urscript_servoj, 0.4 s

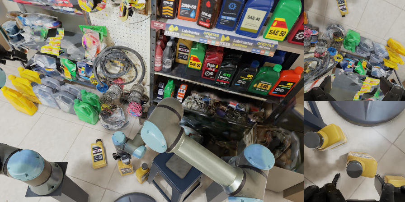R joints 150 -22 90 -159 -91 43, 210 139 299, 1 0 -100, -30 95 0, 64. L joints 72 -127 113 -104 -83 -16, 372 532 1026, 49 -2 -87, -1 100 -3, 88. Camera -293 -24 1635, 59 -2 -81, -3 -100 0
servoj([2.6101, -0.3779, 1.5759, -2.7748, -1.5858, 0.7499]) # right
rq_move(70) # right
servoj([1.2616, -2.2248, 1.9646, -1.8187, -1.4476, -0.2754]) # left
rq_move(0) # left

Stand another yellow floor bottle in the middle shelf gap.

servoj([2.6114, -0.2634, 1.5109, -2.8232, -1.5859, 0.7703]) # right
rq_move(69) # right
